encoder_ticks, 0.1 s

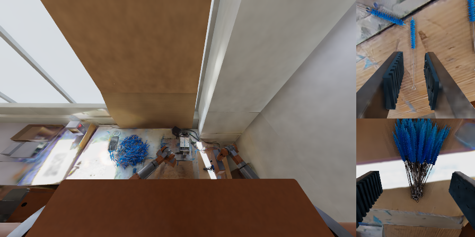R joints 109 -72 -118 -78 25 88 107, 321 -294 77, 0 0 -100, -100 -10 0, 70. L joints -93 -107 131 -70 11 83 -15, 350 98 60, 0 0 -100, -49 -87 0, 21. Torso joints 425. Base. Camera 60 0 985, 66 0 -75, 0 -100 -1
3291,1233,702,1156,2328,3050,3261,70,995,835,3540,1251,2172,2994,1881,21,425,0,0,2048

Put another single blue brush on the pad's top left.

3291,1233,702,1156,2328,3050,3261,70,994,835,3540,1266,2172,2982,1879,22,425,0,0,2048
